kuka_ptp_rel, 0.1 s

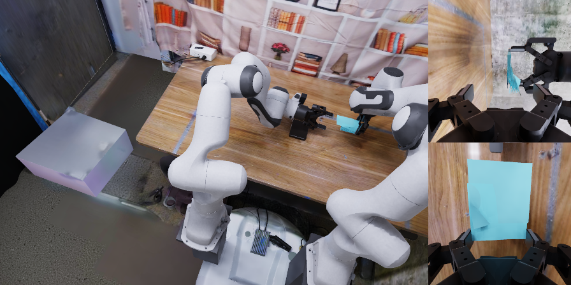R joints -34 19 33 -123 -16 138 -125, 565 -257 138, 0 0 -100, 100 0 0, 73. L joints 12 50 -30 -106 -83 117 17, 558 -129 122, -3 -100 -8, 0 -8 100, 85. Camera -440 69 1249, 53 19 -83, 34 -94 0

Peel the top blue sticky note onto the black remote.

R: GRIP(70.5)
L: PTP_REL {A1 -0.23, A2 0.25, A3 -0.38, A4 0.37, A5 0.15, A6 0.53, A7 -0.34}
L: GRIP(85.0)
